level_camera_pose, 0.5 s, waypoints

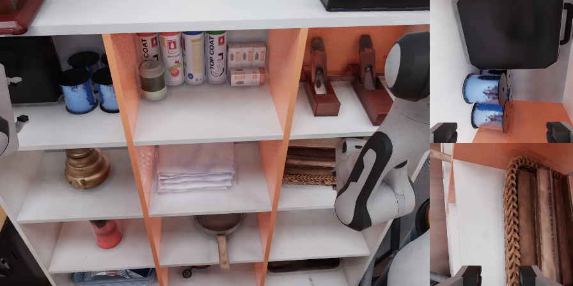R 352 800 717, -13 86 50, 8 -49 87, 30. L -434 468 654, 32 26 91, 9 -97 25, 75. Camera 907, 0 67 74, 100 1 0
R588700429487586550508451587030 L392617414532526591509403525075

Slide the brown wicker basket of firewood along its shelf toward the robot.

R589703436484582555506445583032 L392617414532526591509403525078
